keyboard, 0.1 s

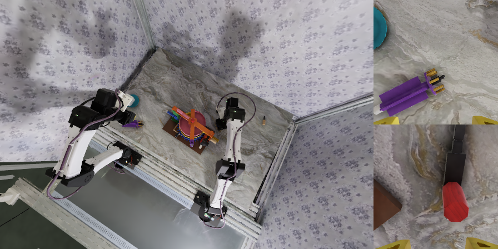R 220 858 190, 0 100 -1, 96 0 28, 32. L -294 687 218, 18 92 34, 87 1 -49, 42. Camera 942, 0 97 23, 100 0 0

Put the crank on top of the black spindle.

R> d2 f6 w4 e1 z8 L> x1
